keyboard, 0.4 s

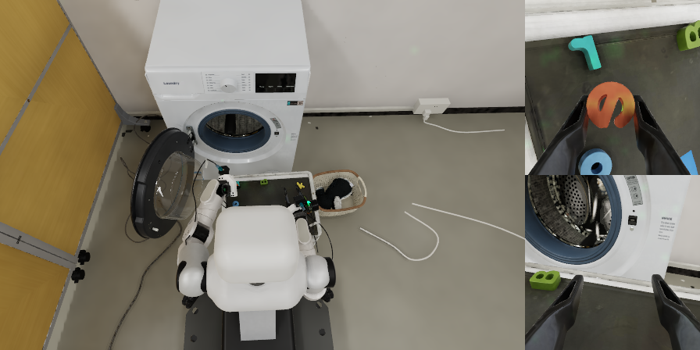R 120 1064 493, -26 3 96, 96 -5 26, 41. L -101 1090 512, 40 77 49, 91 -39 -12, 24. Camera 1608, 1 89 46, 100 -1 0

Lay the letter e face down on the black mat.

L> d34 r55 s19 k29 q11 l36 x6
